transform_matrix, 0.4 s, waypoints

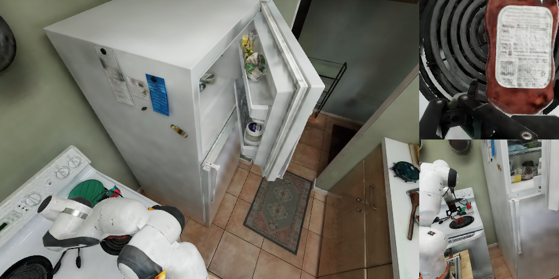R 557 -104 24, -33 -11 -94, -39 92 3, 88. Camera -2 -45 1056, 24 -59 -77, -93 -38 1
matrix: -0.861 -0.391 -0.325 0.557 -0.377 0.920 -0.108 -0.104 0.341 0.030 -0.939 0.024; gripper: 0.088

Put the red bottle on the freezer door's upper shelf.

matrix: -0.875 -0.375 -0.307 0.555 -0.356 0.927 -0.117 -0.103 0.328 0.007 -0.944 0.010; gripper: 0.044
